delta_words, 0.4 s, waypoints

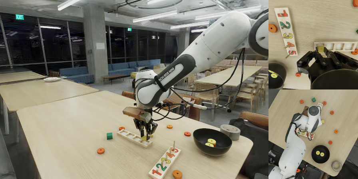R 50 437 690, 1 100 0, -77 1 64, 30. Camera 485, 0 26 97, 100 2 0

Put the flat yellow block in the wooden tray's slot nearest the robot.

R left 1 down 1 away 1 tipaway 0 close 13
